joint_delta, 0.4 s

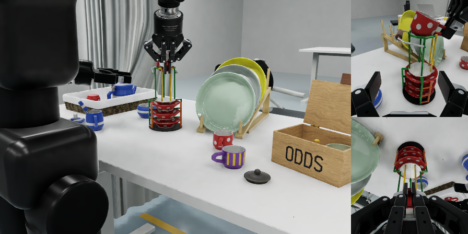R joints 96 -7 -24 79 -59 26 -15, 397 4 188, 29 31 -90, -76 65 -2, 9. L joints -27 39 -4 -81 -49 -44 -18, 372 131 153, 76 -63 -13, -64 -77 0, 85. Camera -315 -654 304, 73 64 -26, 66 -75 0

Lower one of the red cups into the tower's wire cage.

R467453495575448393471498 L500500500500500500500499
